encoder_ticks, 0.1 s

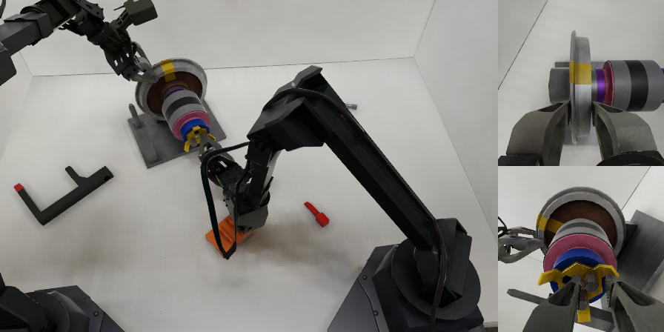R joints 54 49 34 37 -86 63, 370 22 102, 96 30 1, 12 -35 -93, 20. L joints -7 31 -12 -31 61 77, 516 125 182, 14 -47 -87, -95 -30 1, 23. Camera -119 -3 715, 56 -8 -83, -15 -99 -1
2663,2611,2439,2472,1070,2770,20,1967,2396,1915,1696,2746,2923,23

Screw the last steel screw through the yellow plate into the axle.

2678,2606,2458,2480,1060,2778,19,1967,2396,1915,1696,2746,2923,1
